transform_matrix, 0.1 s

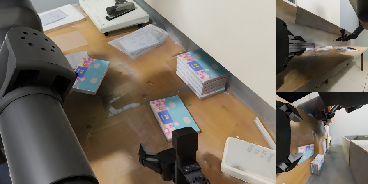R 276 -226 132, 16 95 -26, 99 -17 -1, 106. L 163 188 78, 74 -67 -3, -2 2 -100, 18. Camera 13 -600 727, 34 65 -68, 89 -46 0
right matrix: 0.049 0.986 0.158 0.276 0.257 -0.166 0.952 -0.226 0.965 -0.006 -0.262 0.132; gripper: 0.106
left matrix: -0.675 -0.025 0.738 0.163 -0.738 0.022 -0.675 0.188 0.000 -0.999 -0.033 0.078; gripper: 0.018

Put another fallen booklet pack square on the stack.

right matrix: 0.049 0.986 0.158 0.276 0.258 -0.166 0.952 -0.226 0.965 -0.006 -0.262 0.132
left matrix: -0.588 -0.013 0.809 0.220 -0.809 0.011 -0.588 0.154 -0.001 -1.000 -0.017 0.092; gripper: 0.000
